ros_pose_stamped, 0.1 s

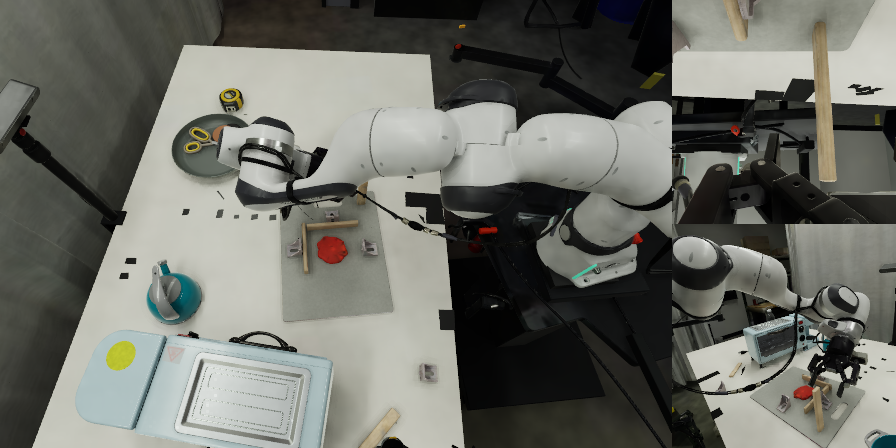R 499 -224 121, -83 -7 -55, 8 -100 0, 82. Camera 585 343 930, -4 -48 -88, -100 8 0
pose: {position: {x: 0.4989, y: -0.2235, z: 0.1210}, orientation: {x: 0.880, y: 0.034, z: -0.473, w: 0.019}}
gripper: {position: 0.0823}

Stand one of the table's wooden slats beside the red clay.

pose: {position: {x: 0.4910, y: -0.2187, z: 0.1254}, orientation: {x: 0.879, y: 0.008, z: -0.477, w: 0.004}}
gripper: {position: 0.0641}
